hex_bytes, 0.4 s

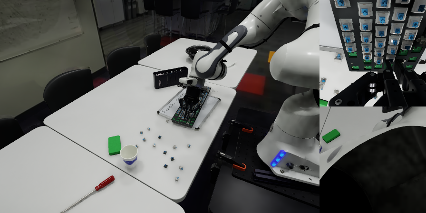R 135 638 751, -24 89 -40, 89 4 -45, 13. Camera 689, -1 60 80, 100 2 0

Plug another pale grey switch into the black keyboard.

7107526C180088885ADB4
